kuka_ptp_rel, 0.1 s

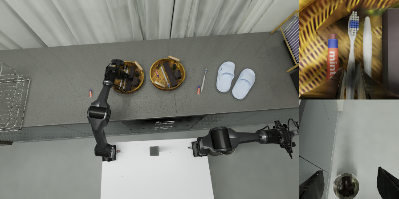R joints -90 83 -67 6 40 -5, 22 -677 149, 7 -67 -74, -99 -10 0, 60. L joints -13 119 -101 -1 52 -3, 498 185 26, 40 -9 -91, -23 -97 -1, 9. Camera -43 -8 1017, 33 2 -94, -5 -100 -3

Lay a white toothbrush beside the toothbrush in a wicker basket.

R: GRIP(59.6)
L: PTP_REL {A1 0.03, A2 -0.02, A3 0.06, A4 -0.01, A5 -0.04, A6 0.04}
L: GRIP(2.3)
